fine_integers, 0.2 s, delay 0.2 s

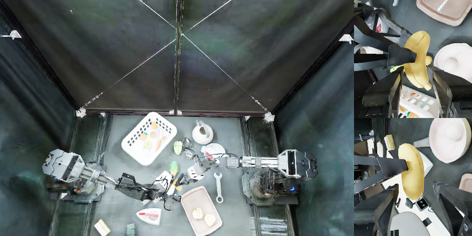R -27 -24 181, -32 75 -58, 26 -52 -81, 48. L -17 12 184, 33 -53 -78, -66 46 -59, 32. Camera -219 15 1247, 45 -2 -89, 1 -100 3
-2711,-2442,18125,-21505,-4764,2081,4845,-1748,1227,18386,-12350,26148,-10100,3235

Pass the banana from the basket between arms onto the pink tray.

-3310,-1980,17841,-21466,-4886,2097,4778,-1721,1224,18388,-12347,26145,-10094,2532
